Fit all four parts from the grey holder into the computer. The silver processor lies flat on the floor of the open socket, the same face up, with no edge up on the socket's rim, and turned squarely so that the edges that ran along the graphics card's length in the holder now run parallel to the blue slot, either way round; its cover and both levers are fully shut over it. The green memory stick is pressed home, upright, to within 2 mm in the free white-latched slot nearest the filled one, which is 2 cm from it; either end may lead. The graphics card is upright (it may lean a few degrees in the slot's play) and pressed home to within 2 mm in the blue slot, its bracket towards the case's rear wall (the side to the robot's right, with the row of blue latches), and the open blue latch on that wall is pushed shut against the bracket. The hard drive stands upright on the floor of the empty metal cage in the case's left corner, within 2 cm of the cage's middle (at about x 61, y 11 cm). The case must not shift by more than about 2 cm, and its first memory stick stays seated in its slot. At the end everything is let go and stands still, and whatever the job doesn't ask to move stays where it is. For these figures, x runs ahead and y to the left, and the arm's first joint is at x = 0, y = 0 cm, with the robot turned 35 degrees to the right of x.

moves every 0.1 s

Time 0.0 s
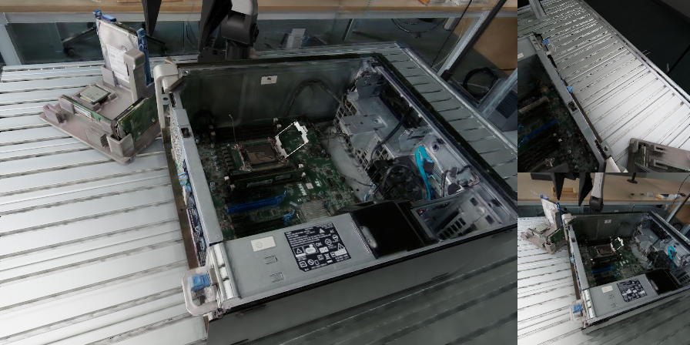C549 R479561361479567429404498526073

R495503506502508498500
R490507512504516496500
R486509518506522495500
R483513523509527494500
R482515528510530494495
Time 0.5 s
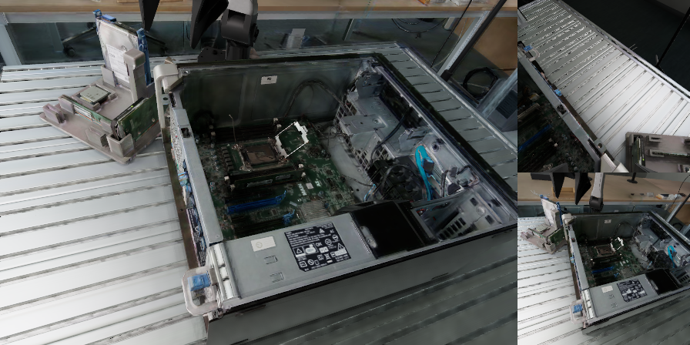C549 R476561364470568433409501542072

R481518531511531494495
R481521532512532494495
R480521533512533495500
R480520533511533496500
R480521533511533497500
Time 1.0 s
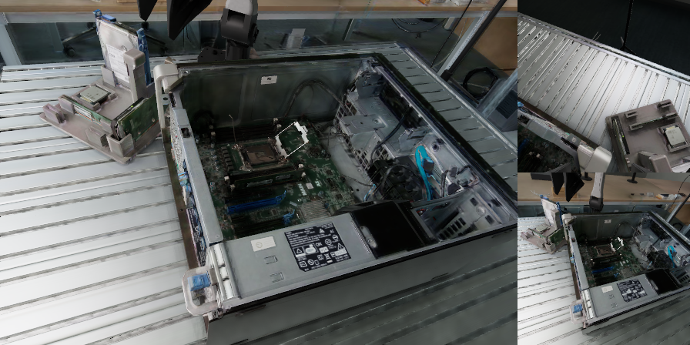C549 R470563372452572450429502571066

R480522534511533499500
R480521534510533500500
R480520534509532502494
R480520535509532503494
R480522536509532505500
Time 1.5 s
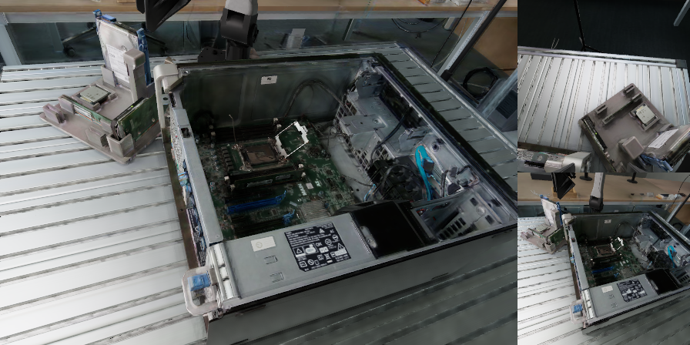C549 R463564381437572471459500591058

R480524537509532506500
R480526539509531507500
R480529541509531508500
R480529541509530510495
R481527541508529512495
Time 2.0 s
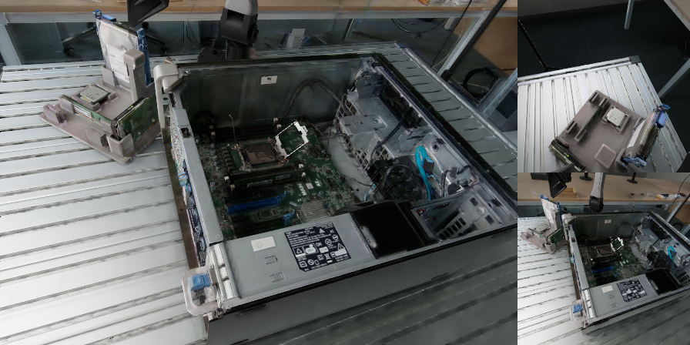C549 R457568390424564495493498600054

R486522532508521509500
R487519530508519509500
R487517528507517510500
R488518529508517510500
R492518526509513507500
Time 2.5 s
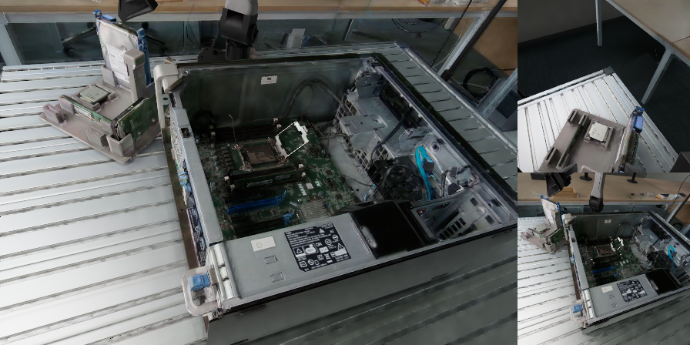C549 R452570397417555511513501599052

R493515523508511506500
R493515522508509506500
R494515522508509506500
R494514522508509506500
R494512521507509506500
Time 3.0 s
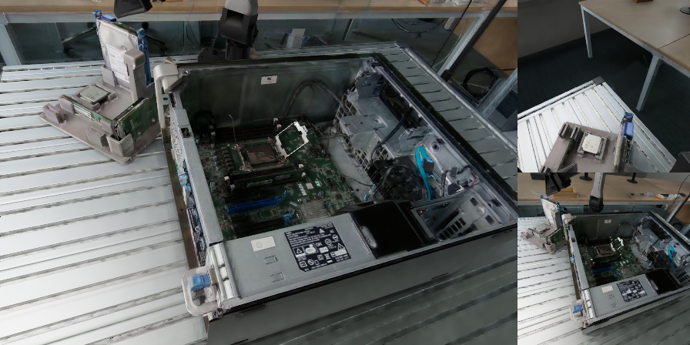C549 R450571400414548518522503598052

R494512521508509506500
R497513519509507504500
R498513516509504502500
R500514514510503500500
R500515513510502499500
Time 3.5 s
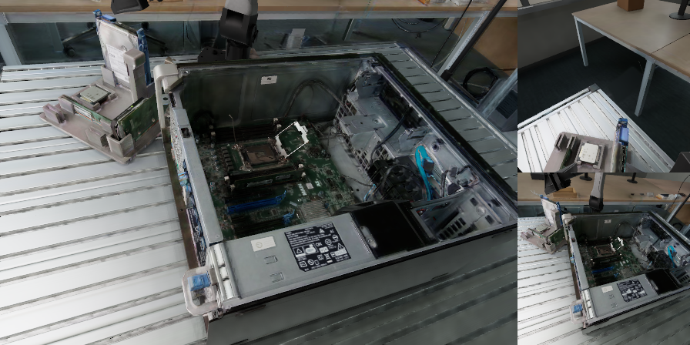C549 R448570402413544522527506596052

R500514512509502499500
R500514512509502499500
R500512510508502499500
R501507507506501499500
R500503504503501500500
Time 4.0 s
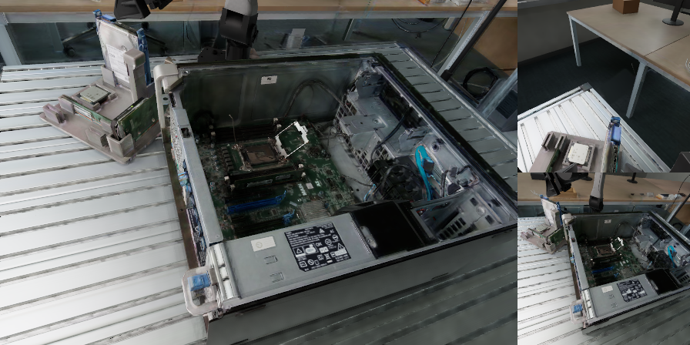C549 R448574405413542527529499596052

R500500502
hold
hold
hold
hold
R495508502500503501496
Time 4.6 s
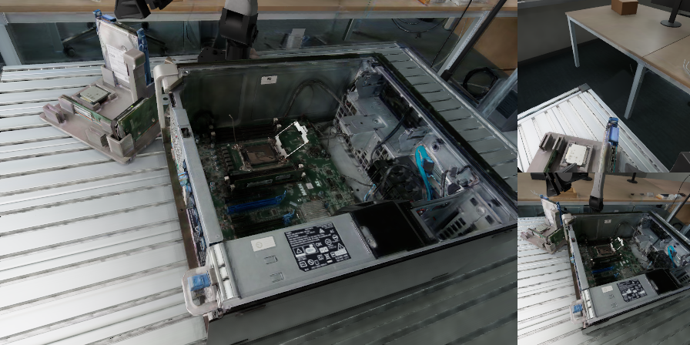C549 R448574406413542528530498596052

R489516505501507502500
R490515504501507502500
R488515502499507504500
R488512500496507506500
R488512501496507506500
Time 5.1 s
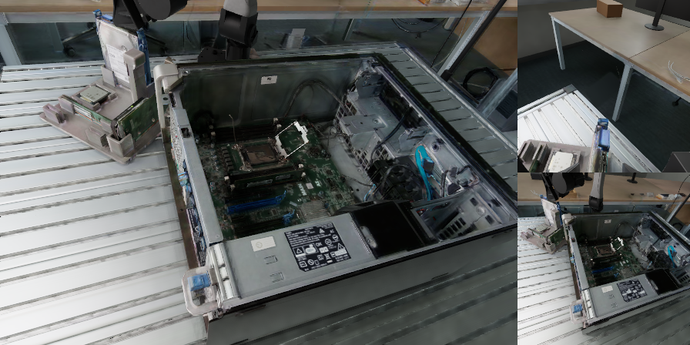C549 R445580410416539539539492592046

R490508498495505505500
R491506496495504505500
R492505496495503505500
R492507497496503504500
R493508498496503504500
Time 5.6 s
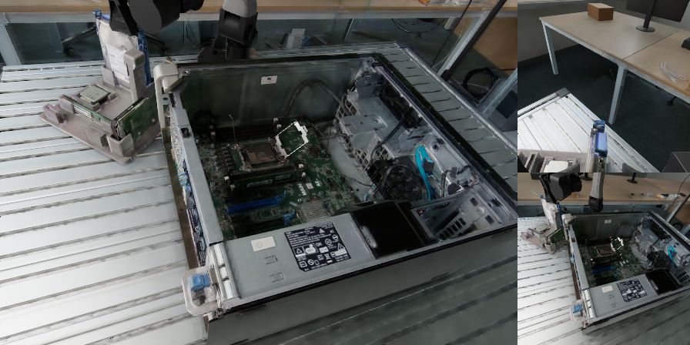C549 R443583411417536543544493590046

R492507498496503504500
R492507498496503504500
R493505497496503504500
R495503495496502503500
R496501494496501503500
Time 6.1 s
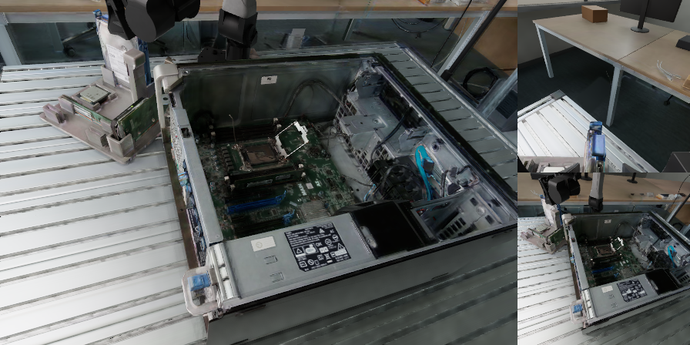C549 R441586413418534546547494588046

R497500494496500503500
R497499495496500502500
R497499495496500502500
R498500495497500502500
R498500496
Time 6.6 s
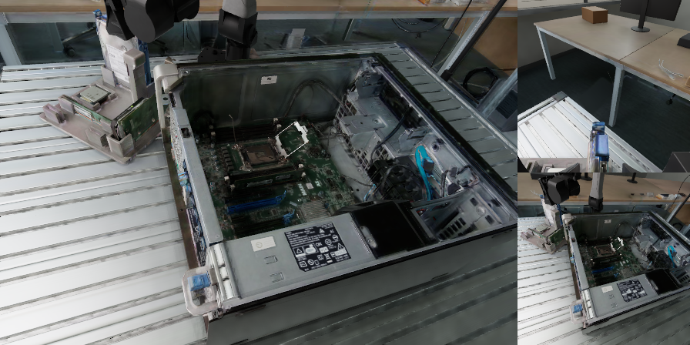C549 R441586412418534546547497588046

R499500498
hold
hold
hold
hold
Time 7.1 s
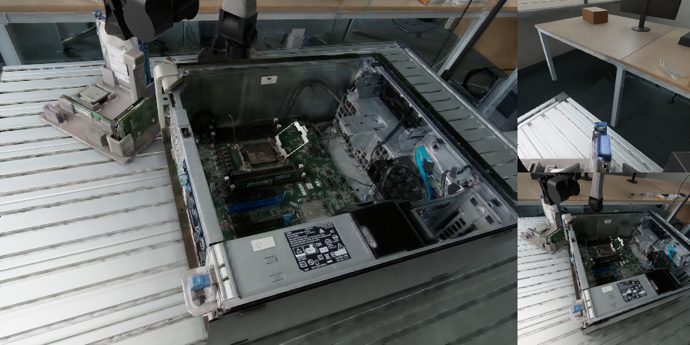C549 R441586411417534545548498588046

R500500500500500499460
R500500500500500499460
R500500500500500499467
R501500501501500499482
R501500501501500499482
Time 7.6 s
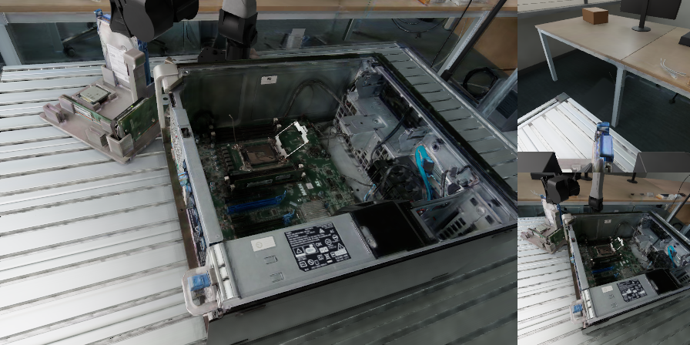C549 R440586411417534545548499588019

R501500501501500499482
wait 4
R500493501501500501490
R499487500500500503490
R498477500500500504490
R498468500501500505490
R497452500501499505490
R496439500501499507490
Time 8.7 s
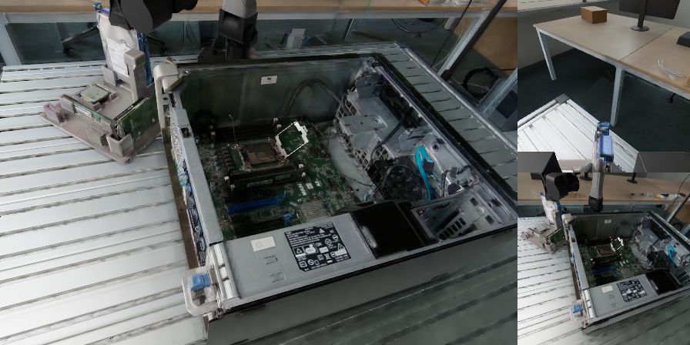C549 R441581411418535546548498588019

R496434500500493505490
R498433502499488503490
R500431504499482502490
R498425501498478503490
R495424493497475504490
